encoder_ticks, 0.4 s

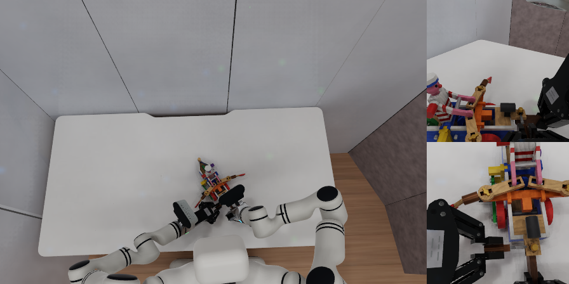R joints 57 96 14 102 35 -61 -104, 257 -63 37, 23 15 -96, 53 -85 -1, 8. L joints -10 -97 -26 -86 -32 -6 -177, 267 -1 70, 45 -74 -50, -84 -54 4, 10. Camera 68 22 1350, 34 -1 -94, -3 -100 0
2697,3139,2203,3208,2442,1358,867,8,1939,947,1750,1075,1687,1980,31,10

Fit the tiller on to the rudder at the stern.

2697,3139,2204,3208,2442,1358,867,0,1933,936,1746,1078,1689,1990,33,0
